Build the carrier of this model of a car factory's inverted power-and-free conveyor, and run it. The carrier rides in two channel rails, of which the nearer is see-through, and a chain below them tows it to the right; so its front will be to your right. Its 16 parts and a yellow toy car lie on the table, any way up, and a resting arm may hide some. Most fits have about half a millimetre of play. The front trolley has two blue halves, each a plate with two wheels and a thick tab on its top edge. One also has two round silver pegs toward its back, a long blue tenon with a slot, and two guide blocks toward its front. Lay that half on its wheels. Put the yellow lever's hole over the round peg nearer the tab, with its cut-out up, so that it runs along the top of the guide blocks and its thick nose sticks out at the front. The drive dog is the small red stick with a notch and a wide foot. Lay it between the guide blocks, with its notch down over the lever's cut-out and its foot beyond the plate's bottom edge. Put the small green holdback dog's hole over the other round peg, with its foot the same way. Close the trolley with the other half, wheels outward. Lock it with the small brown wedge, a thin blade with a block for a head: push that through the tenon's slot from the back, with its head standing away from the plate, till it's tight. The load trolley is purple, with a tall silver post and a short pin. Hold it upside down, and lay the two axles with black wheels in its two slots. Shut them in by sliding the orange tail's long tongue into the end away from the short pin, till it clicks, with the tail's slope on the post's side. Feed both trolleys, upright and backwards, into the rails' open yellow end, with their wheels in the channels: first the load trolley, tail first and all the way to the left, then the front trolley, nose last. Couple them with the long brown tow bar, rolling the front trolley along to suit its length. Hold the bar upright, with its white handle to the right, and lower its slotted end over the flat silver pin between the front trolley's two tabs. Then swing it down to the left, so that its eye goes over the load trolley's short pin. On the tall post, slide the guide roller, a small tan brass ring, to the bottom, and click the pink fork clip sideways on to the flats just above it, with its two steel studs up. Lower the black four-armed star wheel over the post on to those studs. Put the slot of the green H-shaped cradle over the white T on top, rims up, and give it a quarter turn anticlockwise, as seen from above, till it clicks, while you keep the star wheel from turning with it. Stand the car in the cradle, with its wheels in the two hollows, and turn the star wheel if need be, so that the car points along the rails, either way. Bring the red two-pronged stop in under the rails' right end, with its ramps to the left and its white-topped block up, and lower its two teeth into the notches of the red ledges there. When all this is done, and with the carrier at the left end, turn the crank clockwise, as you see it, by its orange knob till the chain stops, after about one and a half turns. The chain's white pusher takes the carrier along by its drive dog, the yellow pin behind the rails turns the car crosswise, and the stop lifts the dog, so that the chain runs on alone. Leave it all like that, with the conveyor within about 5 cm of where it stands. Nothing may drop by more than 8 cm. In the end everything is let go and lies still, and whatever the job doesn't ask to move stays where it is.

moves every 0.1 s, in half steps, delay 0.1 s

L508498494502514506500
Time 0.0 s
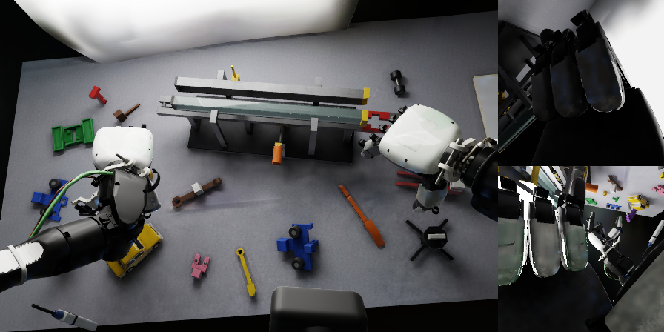C572 R540673297446574460561501420094 L430683305530595508480498598097

L515494490507530512500
L522496482507538515500
L520496481505538516500
L522498482507538515500
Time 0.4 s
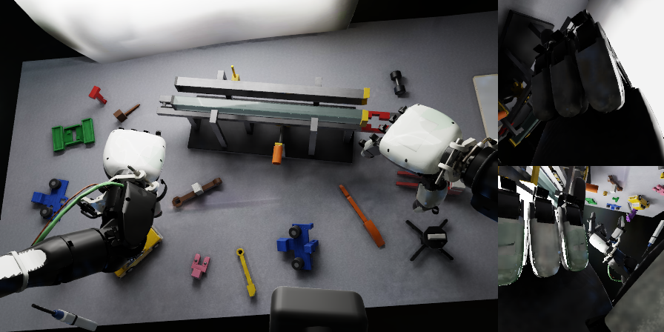C572 R540673297446574460561501420094 L434683302523597506503493600097

L521498485506538513500
L520500484506538513500
L519498485504538512500
L520500484504538512500
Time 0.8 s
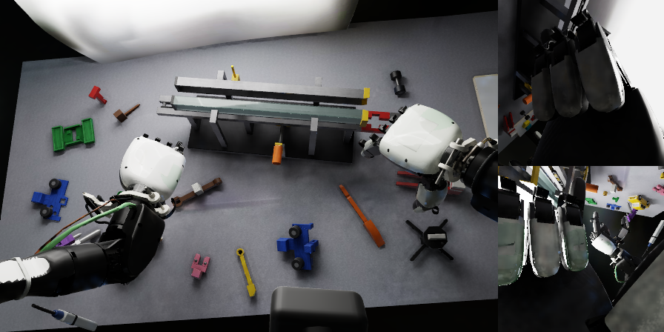C572 R540673297446574460561501420094 L439683299517598504530491595097

L520500486504538512500
L518500488503538510500
L515500490505540509500
L514500489506540511500
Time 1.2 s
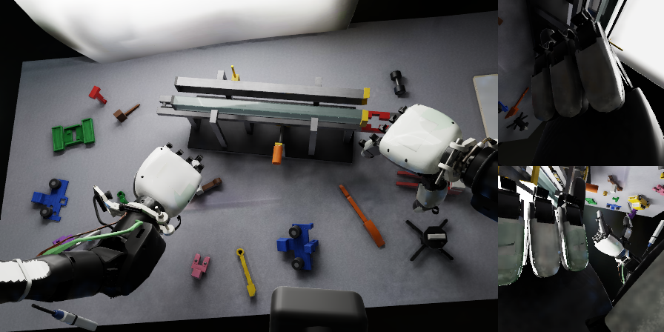C572 R540673297446574460561501420094 L444683296513599503556491583097

L514502489506540511500
L518502490504540507460
L518502490504540507460
L517504489505540506460
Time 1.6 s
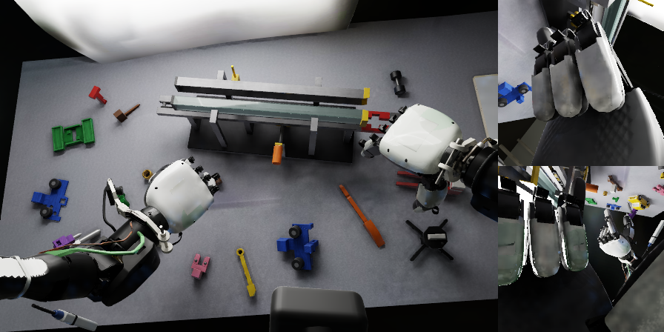C572 R540673297446574460561501420094 L449683294509600503577491563070

L519508485504540505466
L520508486503540503478
L521506488504540502489
L519506492505540503500
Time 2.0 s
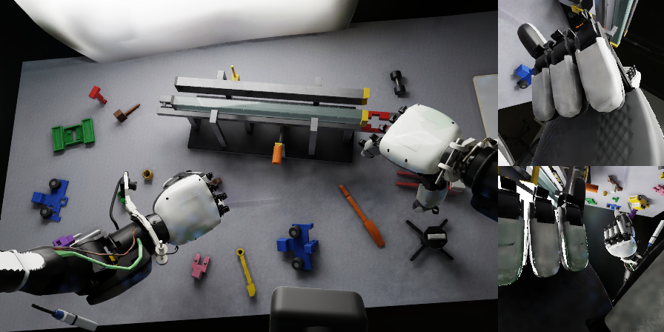C572 R540673297446574460561501420094 L454684290507600503593492536037

L521506491506540501500
L521506491507540499500
L521506491507540499500
L522508489507540499500
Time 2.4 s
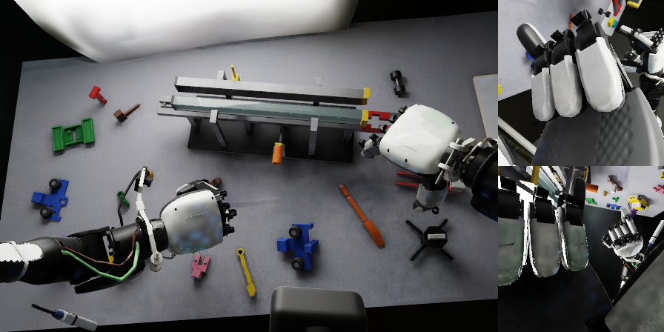C572 R540673297446574460561501420094 L458686287508600504599492512037

L522508492508540501500
L522510489508540501500
L524510491508540501500
L522510489508540501500
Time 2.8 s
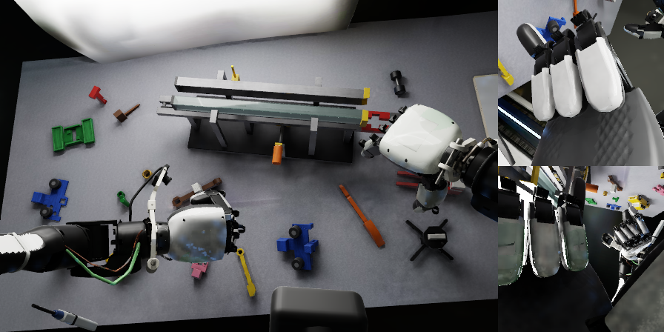C572 R540673297446574460561501420094 L463687284510599507598492480037

L522510492510540500500
L521512491510538500500
L522512489512538498500
L524512488513540500500
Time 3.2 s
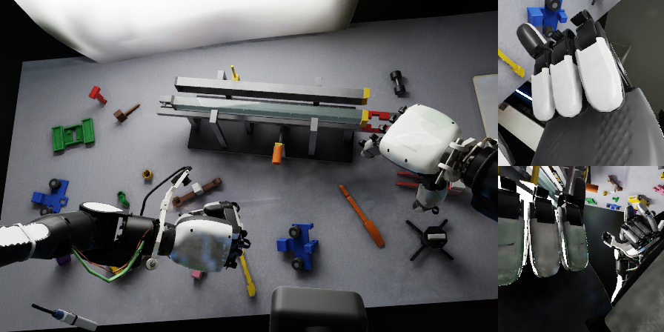C572 R540673297446574460561501420094 L467689282512599511590494457037

L524512488511540501500
L527512489514538501500
L525512490514538501500
L526514487513538503500
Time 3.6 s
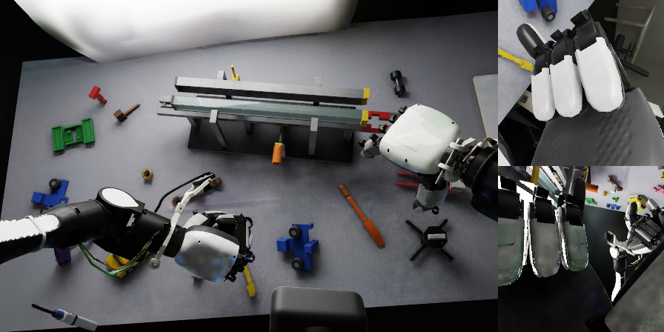C572 R540673297446574460561501420094 L472691279514598516575500434037

L525514490515538503500
L526514487515538503500
L526514487515538503500
L527512486515538503500
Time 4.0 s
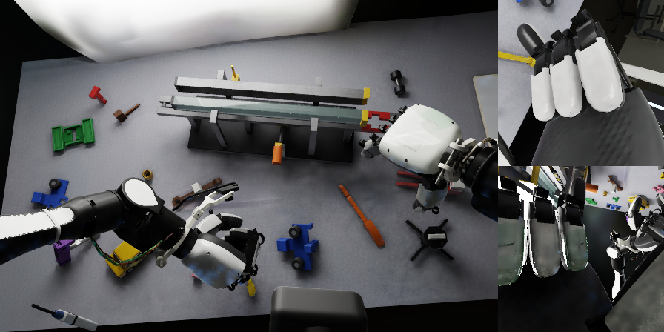C572 R540673297446574460561501420094 L476694277516596523555510417037

L529512482517538502500
L529512482518538503500
L526514484518536506500
L527512486517534505500
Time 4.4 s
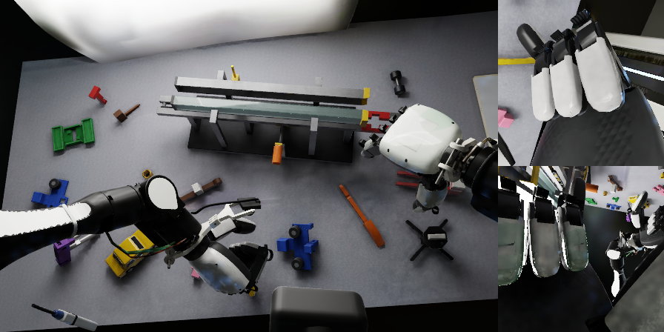C572 R540673297446574460561501420094 L480696274519593530533523408036

L523512487514530501500
L518510488511524501500
L509506492507514502500
L511504494507512502500
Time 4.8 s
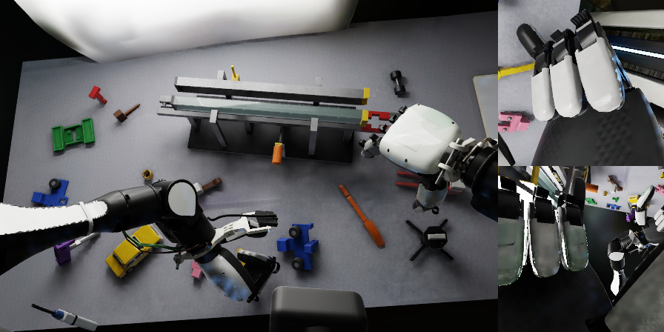C572 R540673297446574460561501420094 L483698273523591535518531407036

L511508494507516502500
L512508493510518502500
L512510493510518502500
L508506494506512501500
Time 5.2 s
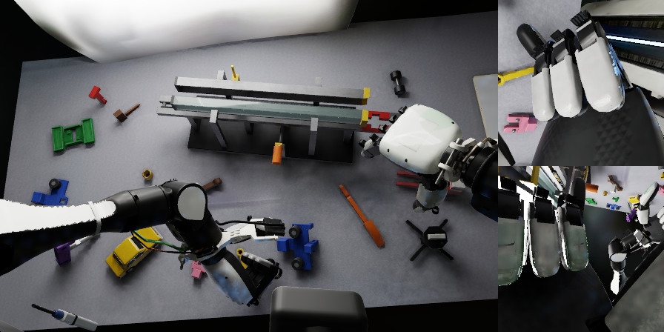C572 R540673297446574460561501420094 L485700272525589538507537407036

L506502495
hold
hold
hold
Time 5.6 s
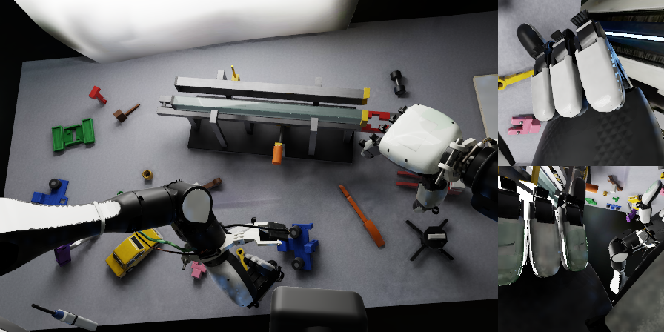C572 R540673297446574460561501420094 L486700271526589538505538408036

hold
L507520512501498502500
L516538523501496504500
L519538523
L517530515
L512522508
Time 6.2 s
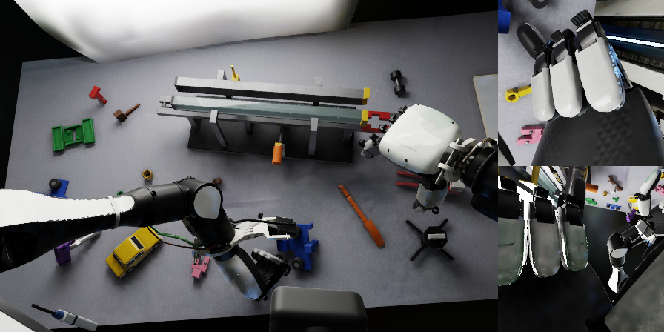C572 R540673297446574460561501420094 L489705274525589539506538408036

L508516506
L504512502500500500490
L500510500500500500490
L497508500500500500468
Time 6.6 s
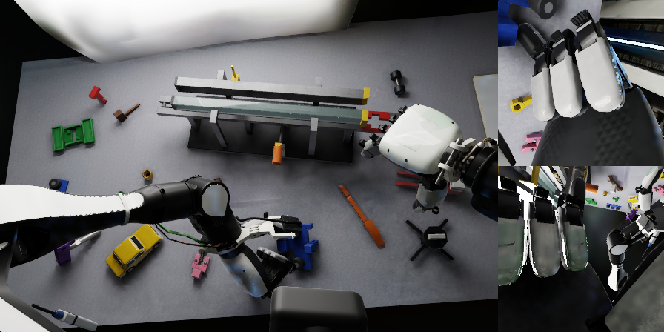C572 R540673297446574460561501420094 L491707275525589538505538408029

L497506503500500500473
L498504501500500500483
L498504501500498500483
L498504501501498502483
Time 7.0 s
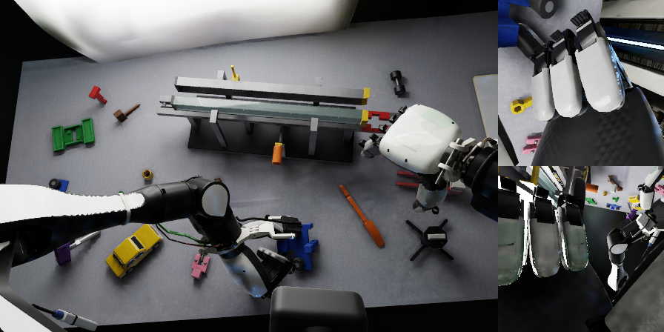C572 R540673297446574460561501420094 L491708275525589538506538408021

L496490501
L496476501
L497452503
L500434503
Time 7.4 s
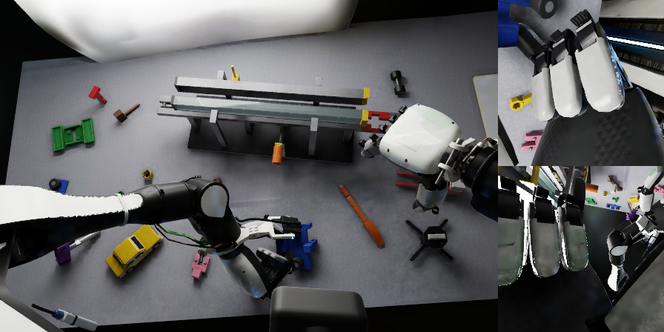C572 R540673297446574460561501420094 L491703275524589539506539408020

L498454501
L497480500
L496496498
hold
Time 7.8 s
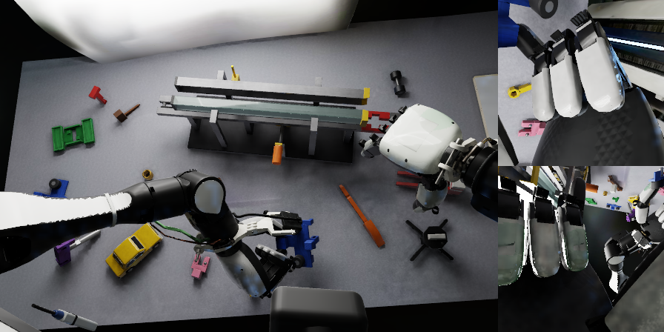C572 R540673297446574460561501420094 L491699275525589539506539408020

hold
hold
hold
hold
hold
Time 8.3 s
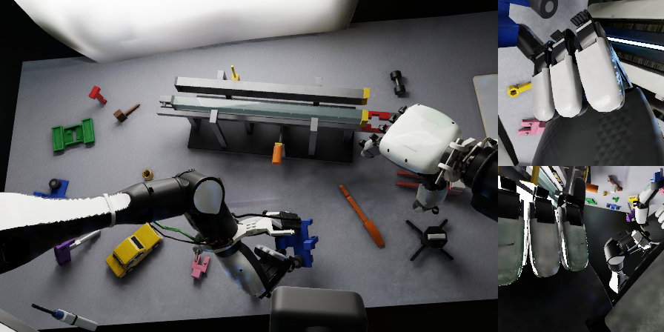C572 R540673297446574460561501420094 L490698275524589539506539408020

hold
R494498505496496514500 L508492506494490489490
R487498513493492526500 L516486510488480479490
R491500520492490532500 L517484515485472476490
R492502519492490532500 L515484516487470477490
R491502518495490532460 L517484515487470477490
